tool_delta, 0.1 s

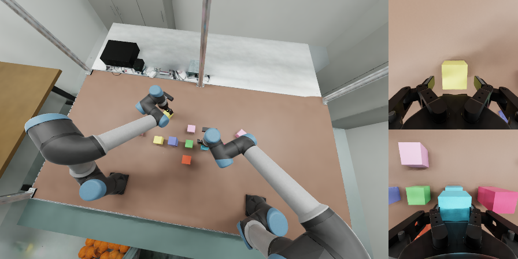R 86 807 118, 0 100 0, 99 0 -12, 50. L -236 879 413, 0 100 0, 81 0 -58, 85. Camera 959, 0 96 27, 100 0 0

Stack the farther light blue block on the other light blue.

R500500516500500500460 L500501508500500500501
